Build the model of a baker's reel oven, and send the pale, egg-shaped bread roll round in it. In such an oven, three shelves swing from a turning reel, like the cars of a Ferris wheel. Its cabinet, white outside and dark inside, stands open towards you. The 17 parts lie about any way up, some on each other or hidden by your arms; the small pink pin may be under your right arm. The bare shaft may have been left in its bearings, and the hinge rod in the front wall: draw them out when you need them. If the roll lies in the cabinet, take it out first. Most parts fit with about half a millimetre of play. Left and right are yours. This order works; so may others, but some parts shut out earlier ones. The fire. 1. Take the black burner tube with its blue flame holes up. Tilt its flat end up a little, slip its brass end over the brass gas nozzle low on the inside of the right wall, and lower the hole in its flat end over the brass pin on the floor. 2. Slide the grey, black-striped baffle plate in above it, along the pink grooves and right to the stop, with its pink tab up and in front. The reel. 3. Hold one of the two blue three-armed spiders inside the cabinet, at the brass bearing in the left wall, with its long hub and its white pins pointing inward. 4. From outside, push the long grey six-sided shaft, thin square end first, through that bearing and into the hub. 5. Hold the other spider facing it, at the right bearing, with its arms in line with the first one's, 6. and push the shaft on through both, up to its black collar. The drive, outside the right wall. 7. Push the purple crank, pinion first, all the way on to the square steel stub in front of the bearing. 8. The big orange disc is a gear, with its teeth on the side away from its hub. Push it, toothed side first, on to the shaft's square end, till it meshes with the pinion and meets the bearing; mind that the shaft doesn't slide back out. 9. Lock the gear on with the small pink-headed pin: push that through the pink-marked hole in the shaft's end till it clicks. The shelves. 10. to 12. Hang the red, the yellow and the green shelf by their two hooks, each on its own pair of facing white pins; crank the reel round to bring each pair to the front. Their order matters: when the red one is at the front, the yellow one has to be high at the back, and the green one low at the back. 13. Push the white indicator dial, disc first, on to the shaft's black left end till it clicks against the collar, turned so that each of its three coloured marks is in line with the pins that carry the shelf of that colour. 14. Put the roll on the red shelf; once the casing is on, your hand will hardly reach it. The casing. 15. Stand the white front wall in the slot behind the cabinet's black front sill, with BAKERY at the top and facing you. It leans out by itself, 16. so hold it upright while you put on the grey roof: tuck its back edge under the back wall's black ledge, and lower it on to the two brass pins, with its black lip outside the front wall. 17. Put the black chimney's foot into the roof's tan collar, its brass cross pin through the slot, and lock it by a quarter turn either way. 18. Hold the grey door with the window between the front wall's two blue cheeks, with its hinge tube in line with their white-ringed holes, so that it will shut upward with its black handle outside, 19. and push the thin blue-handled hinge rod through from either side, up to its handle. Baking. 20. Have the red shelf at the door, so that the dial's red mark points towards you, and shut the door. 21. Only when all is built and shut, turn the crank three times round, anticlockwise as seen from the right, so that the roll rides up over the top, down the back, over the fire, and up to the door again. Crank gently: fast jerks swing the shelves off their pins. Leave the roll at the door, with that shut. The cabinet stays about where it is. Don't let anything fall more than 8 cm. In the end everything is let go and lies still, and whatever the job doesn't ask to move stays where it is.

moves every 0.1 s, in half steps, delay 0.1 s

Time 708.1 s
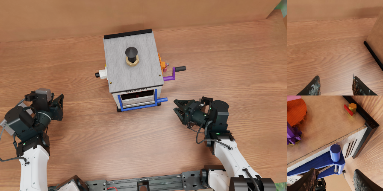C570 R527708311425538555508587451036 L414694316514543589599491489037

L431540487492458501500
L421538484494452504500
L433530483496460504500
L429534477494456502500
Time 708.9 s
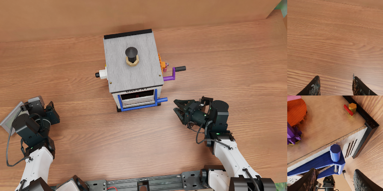C570 R527708311425538555508587451036 L397709312479550584596493528037

L416536442496438506500
L421534434498438506500
L423530430500438506500
L425528424500438506500
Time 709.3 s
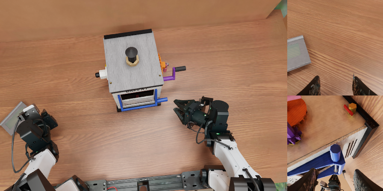C570 R527708311425538555508587451036 L388716304457551574585495553037

L433524425500442506500
L446512442502454506500
L451512452502462506500
L455510461502468506500
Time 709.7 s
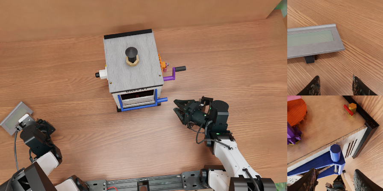C570 R527708311425538555508587451036 L381721296440551561570497571037

L459514463502470504500
L468506472502478504500
L471506480502482504500
L473504486502486504500
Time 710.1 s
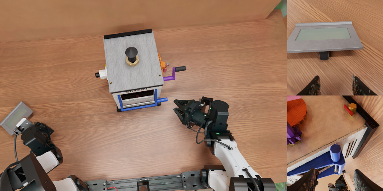C570 R527708311425538555508587451036 L377724292433550555563498578037

L473506488502488504500
L473504490502488504500
L475498492504490506500
L474496496504490506500
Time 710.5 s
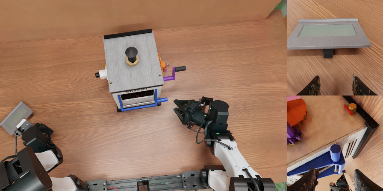C570 R527708311425538555508587451036 L375727292432551553561498580037

L474498498504490506500
L476496496502492504500
L476488498504492504500
L476480500506492506500
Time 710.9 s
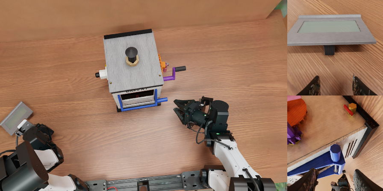C570 R527708311425538555508587451036 L375730291432551552560499580037

L478480500506494506500
L478480500506494506500
L478482500506494506500
L478480500506494506500
L478482500506494506500
L478482500504494506500
L480482501504494506500
L480482501504494506500
L480482501504494506500
L478482500504494506500
L480482503504494506500
L480482503504494506500
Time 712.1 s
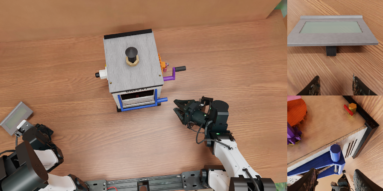C570 R527708311425538555508587451036 L374730291431551551559499581037

L482482503506496506500
L482482505506496504500
L482482505504496504500
L484484505504496504500
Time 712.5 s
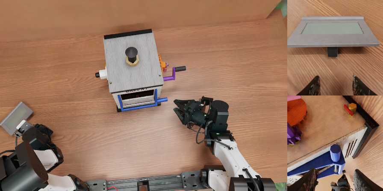C570 R527708311425538555508587451036 L374729291431551551559499581037

L484482505506496504500
L481480507506496506500
L481480507506496506500
L481480507506496506500
L481480507506496506500
L481480507506496506500
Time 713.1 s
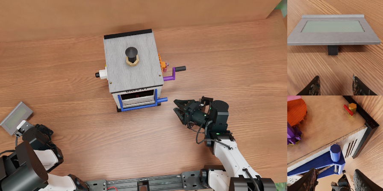C570 R527708311425538555508587451036 L374730291431551551558499581037

L484484505504496504500
L490488503
L494492502
L496494500
